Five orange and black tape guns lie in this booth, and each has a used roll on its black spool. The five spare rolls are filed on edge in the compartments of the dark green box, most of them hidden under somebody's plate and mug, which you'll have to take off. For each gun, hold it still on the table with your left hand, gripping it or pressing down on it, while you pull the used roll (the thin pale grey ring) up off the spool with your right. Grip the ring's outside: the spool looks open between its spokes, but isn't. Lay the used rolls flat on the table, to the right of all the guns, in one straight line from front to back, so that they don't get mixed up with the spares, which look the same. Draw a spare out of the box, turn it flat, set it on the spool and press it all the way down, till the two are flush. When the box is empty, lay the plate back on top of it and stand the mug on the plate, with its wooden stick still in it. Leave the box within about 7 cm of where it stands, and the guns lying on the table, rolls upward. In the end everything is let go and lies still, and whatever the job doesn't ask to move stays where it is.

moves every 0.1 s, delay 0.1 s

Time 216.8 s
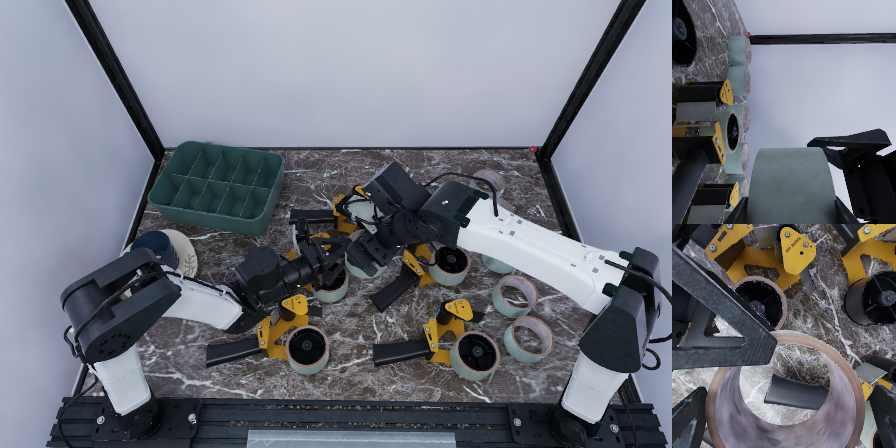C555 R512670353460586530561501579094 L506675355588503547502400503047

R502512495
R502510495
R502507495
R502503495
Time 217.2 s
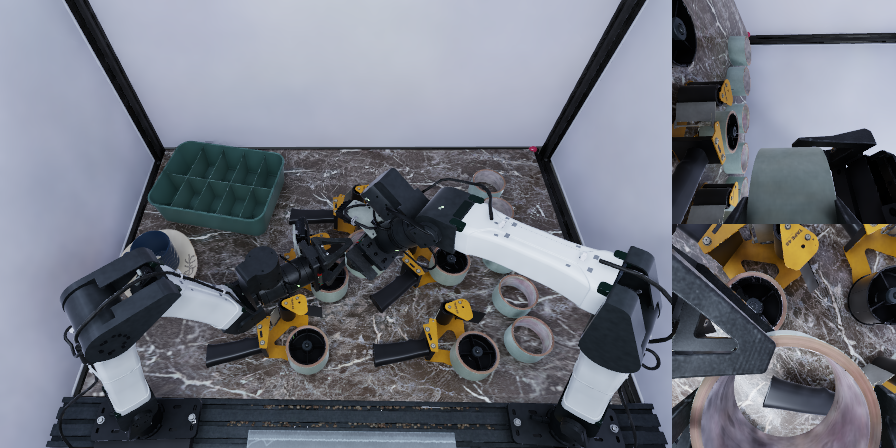C555 R512673353460586530561501579094 L506674355588503547502400503047

R502503495
R503503494
R503503494
R503502494
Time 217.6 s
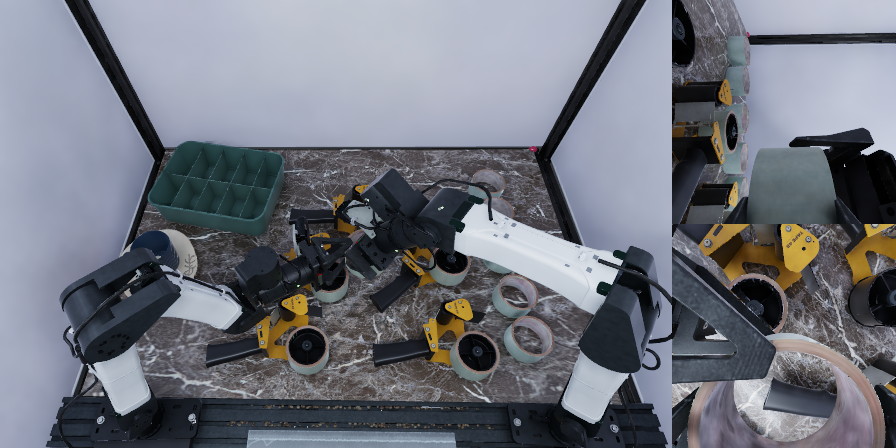C555 R511674353459586530561501579094 L506674355588503547502400503047

R502499496
R502497498
R501498499500500501474
R501500500500500500474
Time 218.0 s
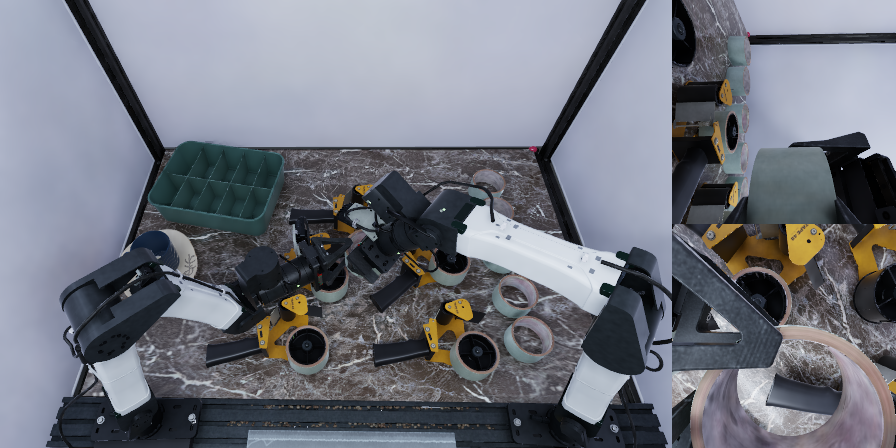C555 R512674351459586529560502580090 L506674355588503547502400503047

R500501500500500500482
R500501500500500500482
R500501500500500500482
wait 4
L499500501501500500521
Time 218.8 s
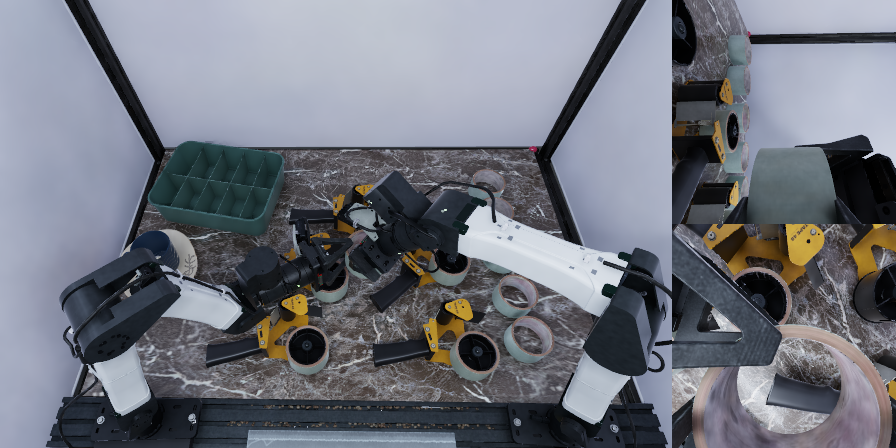C555 R512674351459586529560502580087 L506675355588503547502400503047

L499500501501500500521
L498500500501500500519
L496500499
R499498501 L483500493501499501500
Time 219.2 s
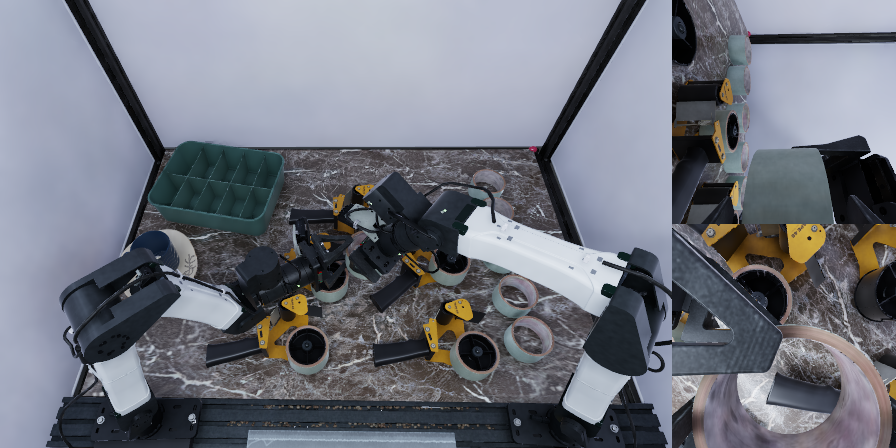C555 R512674351459587528560502580087 L506674355588503547502400503067

R499498501 L470501487501499503500
R499498501 L463504490503496510462
R499498501 L465505500506493517462
R499499501 L471512510507491524475
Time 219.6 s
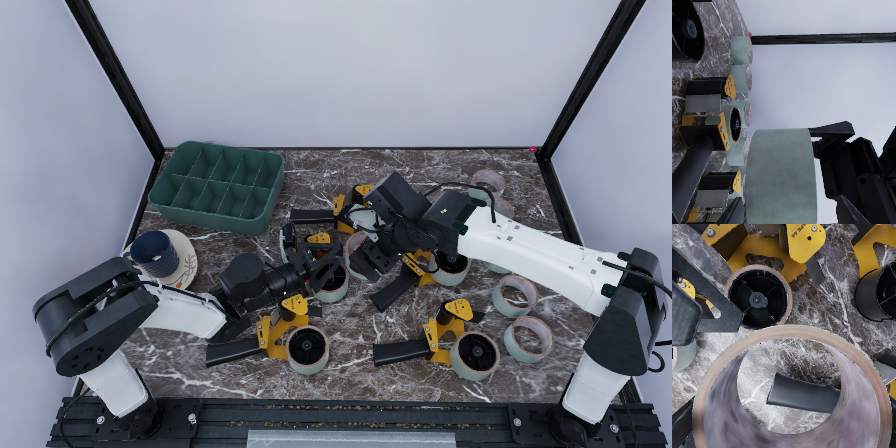C555 R512674351459587528560502580087 L499672351588503548503400501043

R499498501 L474525515506490530500
R499498501 L474536517504489534500
R499499501 L473538518504488536500
R499499501 L472533518505489536500
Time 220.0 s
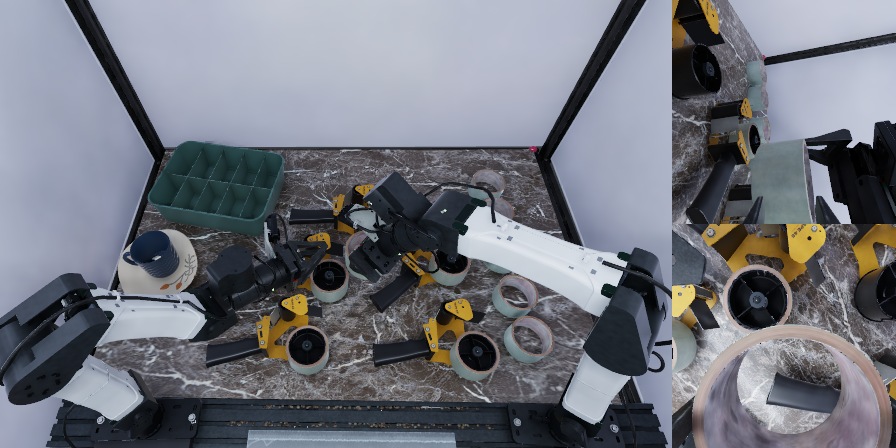C555 R512674351459587528560502580087 L492672353582515556522403494030

R499499501 L472526518506490535500
L469524516506491536500
L468525514505491536500
L466525511504493537500
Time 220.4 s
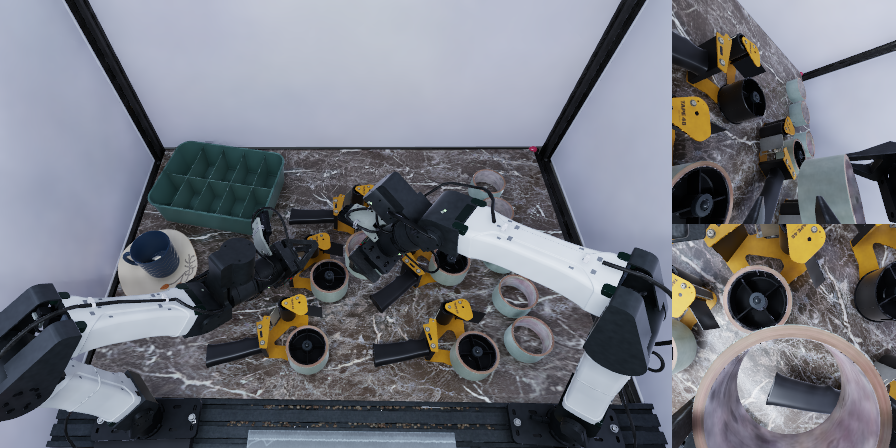C555 R512674351459587529560502580087 L486675357570531564548413490030

L464524510504494537500
L463523508503495538500
L461522507503495538500
L461521505502496538500
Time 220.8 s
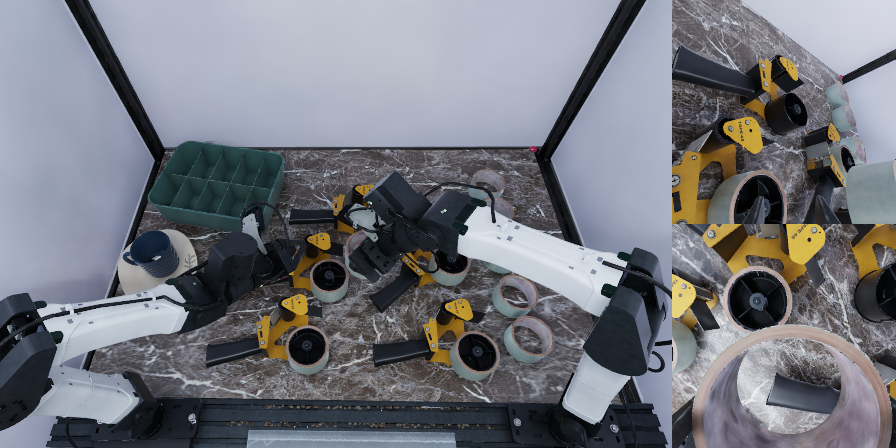C555 R512674351459586529560502580087 L478678359556545569571431488030

L459521504501497538500
L458521502500498538500
L457519501500499538500
L457518499500500538500
